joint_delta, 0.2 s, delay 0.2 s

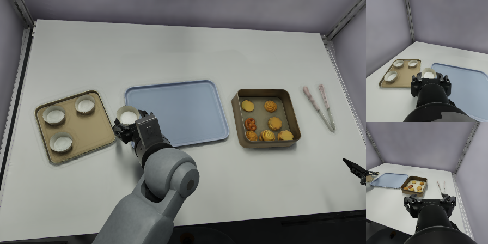R joints -120 73 72 136 20 -33 -37, 305 -349 171, 80 19 -58, 25 -97 3, 102. L joints 76 -68 -5 -117 -54 29 -68, 470 235 64, 73 29 -63, 37 -93 0, 64. Camera 151 206 718, 41 -17 -90, -8 -99 15

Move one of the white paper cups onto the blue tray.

L434481577537499509492497
